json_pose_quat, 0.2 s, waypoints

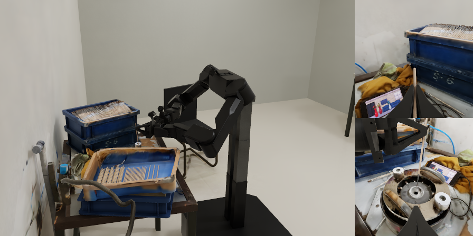R 527 -41 172, 72 64 -26, 66 -75 0, 0. L 643 47 224, 85 -53 -3, -53 -85 -1, 3. Base. Camera 934 1835 942, -26 -90 -34, -96 28 0
{"right": {"position": [0.527, -0.041, 0.172], "rotation": [0.216, -0.741, -0.282, -0.570], "gripper": 0.000}, "left": {"position": [0.643, 0.047, 0.224], "rotation": [0.190, 0.690, -0.200, 0.669], "gripper": 0.003}, "base": [0.000, 0.000, 0.000]}

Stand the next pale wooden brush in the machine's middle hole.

{"right": {"rotation": [0.216, -0.741, -0.283, -0.570]}, "left": {"position": [0.643, 0.048, 0.214], "rotation": [0.191, 0.694, -0.199, 0.666], "gripper": 0.000}}
